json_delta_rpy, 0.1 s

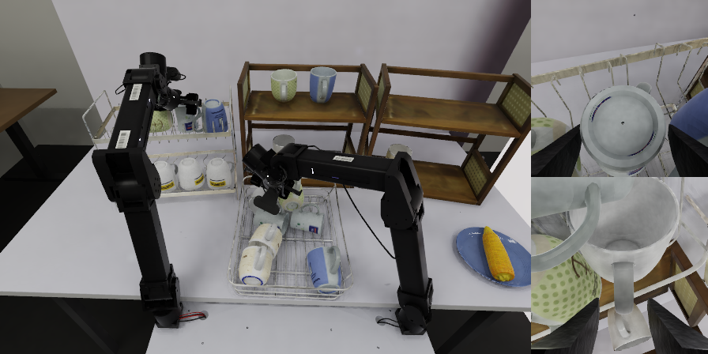R 333 51 119, 64 8 -76, 27 91 32, 38. L 490 327 295, 77 -10 -63, -15 -99 -2, 69. Camera -322 50 704, 76 2 -65, 2 -100 0

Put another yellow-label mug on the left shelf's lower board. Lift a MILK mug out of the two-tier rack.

{"right": {"grip": 0.00}, "left": {"position": {"x": 2.9, "y": -0.3, "z": -2.8}, "grip": 0.80}}
